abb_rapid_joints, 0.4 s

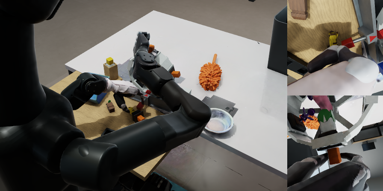R joints -74 -20 60 1 -91 -3 32, 575 29 254, 86 -5 -50, 18 96 21, 19, tips -14 91 166, -12 129 173, -20 99 121, -39 101 117, -57 106 111. L joints -33 9 -25 -18 68 24 -62, 432 13 68, 2 -38 -92, 91 -38 17, 56, tips 7 90 166, 6 163 176, 24 114 117, 31 107 108, 55 106 110. Camera -214 -485 834, 62 44 -65, 57 -82 -2
T_ROB_R: MoveAbsJ [-73.7,-19.8,60.1,0.6,-91.1,-3.2,32.3], vmax, fine, tool0;
T_ROB_R: g_MoveTo 19.5;
T_ROB_R: Set_thumb [-14.3,91.4,165.7];
T_ROB_R: Set_index [-12.3,129.0,172.7];
T_ROB_R: Set_middle [-20.1,98.5,121.2];
T_ROB_R: Set_ring [-39.3,100.6,116.9];
T_ROB_R: Set_little [-57.1,106.4,111.2];
T_ROB_L: MoveAbsJ [-33.3,9.4,-24.9,-17.7,68.4,23.7,-62.4], vmax, fine, tool0;
T_ROB_L: g_MoveTo 55.9;
T_ROB_L: Set_thumb [7.5,89.9,165.6];
T_ROB_L: Set_index [6.1,163.1,176.4];
T_ROB_L: Set_middle [24.0,113.7,116.9];
T_ROB_L: Set_ring [30.9,106.5,108.3];
T_ROB_L: Set_little [54.8,106.1,110.1];

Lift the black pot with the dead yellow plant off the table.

T_ROB_R: MoveAbsJ [-69.2,-21.7,57.4,-0.4,-91.0,2.0,27.8], vmax, fine, tool0;
T_ROB_R: g_MoveTo 0.0;
T_ROB_R: Set_thumb [-14.3,91.1,165.8];
T_ROB_R: Set_index [-12.3,129.1,172.8];
T_ROB_L: MoveAbsJ [-33.2,9.4,-24.9,-17.7,68.5,23.6,-62.5], vmax, fine, tool0;
T_ROB_L: g_MoveTo 60.9;
T_ROB_L: Set_thumb [7.5,90.1,165.6];
T_ROB_L: Set_index [6.1,162.9,176.4];
